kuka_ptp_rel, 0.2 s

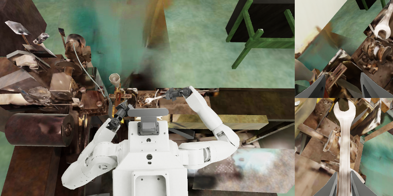R joints -18 -53 29 110 -4 4 62, 508 -122 170, 10 79 -61, 82 28 50, 19. L joints -21 41 -10 -146 -7 40 14, 407 143 246, 85 -39 -35, -53 -65 -55, 48. Camera -135 2 1397, 46 0 -89, 0 -100 0

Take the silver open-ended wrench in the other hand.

R: PTP_REL {A1 -0.42, A2 2.43, A3 0.58, A4 1.74, A5 3.13, A6 0.51, A7 -0.97}
R: GRIP(0.0)
L: PTP_REL {A1 2.41, A2 3.04, A3 -1.76, A4 0.12, A5 -1.06, A6 -0.70, A7 2.54}
L: GRIP(49.4)
